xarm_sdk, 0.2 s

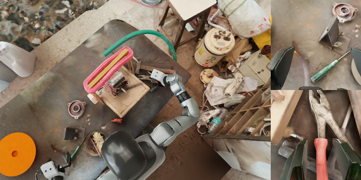R 239 -332 30, 54 29 -79, 46 -89 -1, 34. L 223 288 141, 76 -28 -59, -32 -95 3, 82. Camera 66 -58 1008, 20 -15 -97, -64 -77 -1
right.set_servo_cartesian([238.6, -332.4, 30.5, -179.2, -37.8, 27.2])
right.set_gripper_position(350)
left.set_servo_cartesian([223.2, 287.7, 141.0, 176.6, -54.1, -16.0])
left.set_gripper_position(850)

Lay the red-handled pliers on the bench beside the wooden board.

right.set_servo_cartesian([239.6, -331.5, 26.7, -179.4, -37.8, 27.3])
right.set_gripper_position(351)
left.set_servo_cartesian([223.3, 287.8, 141.1, 176.7, -54.1, -16.1])
